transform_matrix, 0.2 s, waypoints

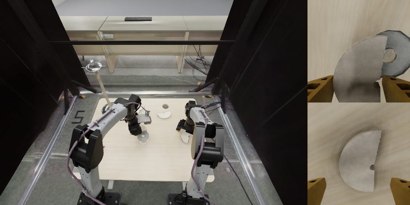R 362 -256 46, -2 0 -100, -42 -91 1, 77. L 359 53 110, 4 -19 -98, -96 -27 1, 55. Camera -43 -57 830, 64 2 -76, 2 -100 -1
right matrix: 0.908 -0.418 -0.017 0.362 -0.418 -0.909 -0.001 -0.256 -0.015 0.008 -1.000 0.046; gripper: 0.077
left matrix: 0.269 -0.962 0.040 0.359 -0.944 -0.271 -0.189 0.053 0.192 0.013 -0.981 0.110; gripper: 0.055

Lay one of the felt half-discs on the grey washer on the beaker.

right matrix: 0.901 -0.434 -0.024 0.365 -0.434 -0.901 0.000 -0.256 -0.022 0.010 -1.000 0.033; gripper: 0.076
left matrix: 0.272 -0.961 0.041 0.354 -0.943 -0.275 -0.189 0.042 0.193 0.013 -0.981 0.107; gripper: 0.014
